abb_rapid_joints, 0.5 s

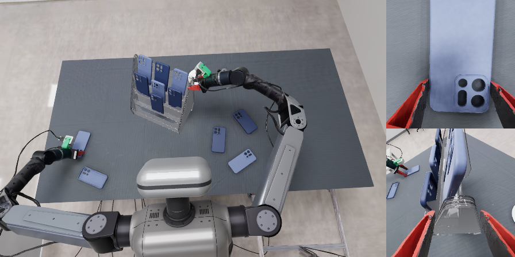R joints 42 146 -96 31 -40 -16, 585 -73 288, 24 80 -55, 83 -46 -31, 51. L joints -9 100 -91 3 37 7, 376 591 15, 33 -10 -94, -28 -96 0, 71. Camera 79 -44 1141, 32 -2 -95, -8 -100 -1
T_ROB_R: MoveAbsJ [41.6,146.4,-96.1,30.7,-39.7,-16.3], vmax, fine, tool0;
T_ROB_R: g_MoveTo 50.8;
T_ROB_L: MoveAbsJ [-9.1,100.1,-91.5,2.7,36.7,7.5], vmax, fine, tool0;
T_ROB_L: g_MoveTo 71.0;

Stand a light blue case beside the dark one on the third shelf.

T_ROB_R: g_MoveTo 37.5;
T_ROB_L: MoveAbsJ [-15.4,96.4,-84.6,5.1,42.2,9.2], vmax, fine, tool0;
T_ROB_L: g_MoveTo 58.4;
